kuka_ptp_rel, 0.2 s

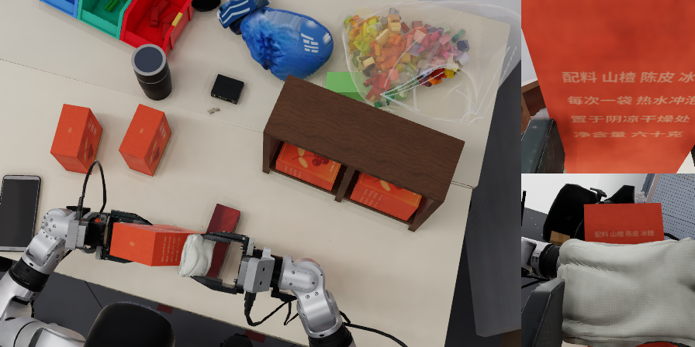R joints -43 -62 1 -23 73 20 57, 204 -32 307, -11 99 7, 95 9 30, 56. L joints -15 50 -1 -19 -61 -8 -65, 212 74 234, 6 -94 32, -94 -16 -29, 49. Camera 42 -174 1392, 28 8 -96, 30 -95 0

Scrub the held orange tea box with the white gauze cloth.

R: PTP_REL {A1 -0.07, A2 1.41, A3 -0.29, A4 -0.51, A5 0.18, A6 1.12, A7 -0.39}
R: GRIP(16.7)
L: PTP_REL {A1 0.43, A2 -0.55, A3 0.11, A4 -0.16, A5 -1.30, A6 0.00, A7 -0.51}
L: GRIP(6.4)
